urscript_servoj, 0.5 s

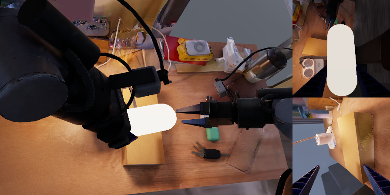R joints -17 -55 25 -102 -110 54 -74, 326 -93 173, 18 84 -51, -11 -49 -86, 103. L joints -45 77 -10 -126 119 83 106, 258 115 383, -7 -63 -78, -97 -14 20, 60. Camera 145 216 871, 32 -26 -91, -8 -97 24
servoj([-0.3015, -0.9593, 0.4287, -1.7850, -1.9115, 0.9504, -1.2874]) # right
rq_move(1) # right
servoj([-0.7861, 1.3435, -0.1750, -2.2062, 2.0743, 1.4449, 1.8513]) # left
rq_move(106) # left

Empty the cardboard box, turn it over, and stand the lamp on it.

rq_move(0) # right
servoj([-0.9241, 1.2479, -0.2867, -2.2239, 2.0341, 1.4520, 1.7843]) # left
rq_move(208) # left
